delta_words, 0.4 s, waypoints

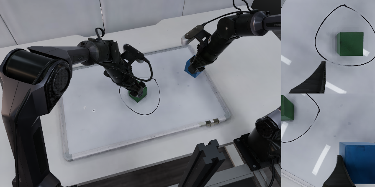R 197 633 577, -23 95 21, 70 1 72, 49. L -41 662 510, 24 95 22, 73 -3 -68, 99. Camera 774, 0 81 58, 100 0 0

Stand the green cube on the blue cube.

R right 7 down 1 away 3 tipaway 1 close 14 L right 8 down 3 away 5 tipaway 1 open 1
